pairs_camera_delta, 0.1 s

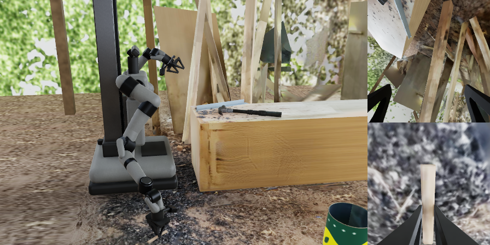R -118 516 1499, 0 94 35, 73 24 -64, 14. L -25 -341 2086, 79 55 27, -41 15 90, 89. Camera 1018, 0 -94 -34

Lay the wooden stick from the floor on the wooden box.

R: position x=-1 y=+1 z=+1 rotation rx=-0.1 ry=+0.0 rz=+0.0 grip=-14
